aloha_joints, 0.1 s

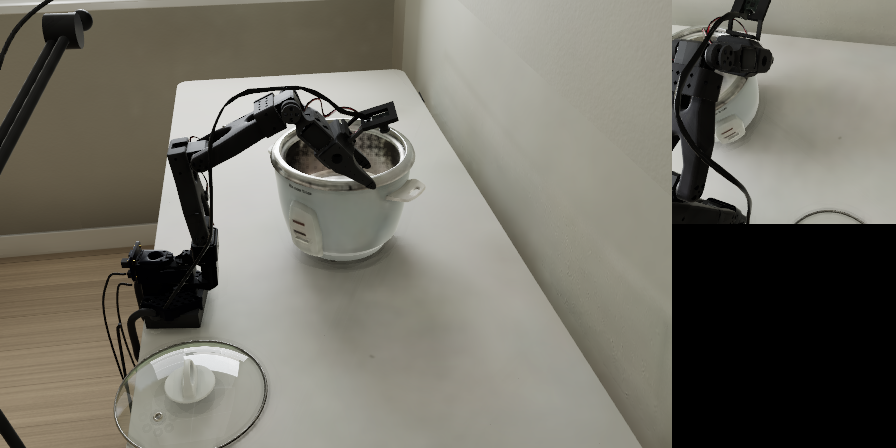R joints -5 -10 -19 73 88, 266 30 204, 66 3 -75, 6 -100 1, 45. Camera 206 -766 661, 2 83 -56, 100 -2 0
[-0.088, -0.167, -0.326, 1.272, 1.533, 0.39]

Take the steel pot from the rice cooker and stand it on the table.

[-0.123, -0.171, -0.314, 1.260, 1.530, 0.40]
